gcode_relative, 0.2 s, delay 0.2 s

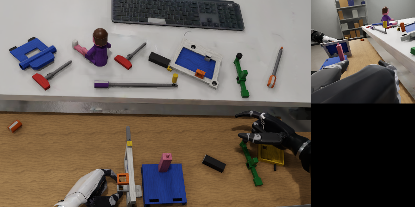R 472 -142 -10, 6 100 -2, 99 -6 -15, 57, tips -22 80 169, -24 152 176, -27 102 120, -46 104 116, -64 103 111. L 318 154 -88, 12 -87 -48, 99 12 2, 15, tips -5 95 163, -4 134 173, 7 99 122, 26 105 118, 44 109 116. Camera 8 192 713, 57 -13 -81, -2 -99 14

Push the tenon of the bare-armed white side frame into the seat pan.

T1 G91 G1 X0.0 Y0.0 Z0.0 A0.0 B0.0 C0.0 S60.3
T2 G91 G1 X0.7 Y-2.6 Z-0.2 A0.0 B0.0 C0.0 S0.0
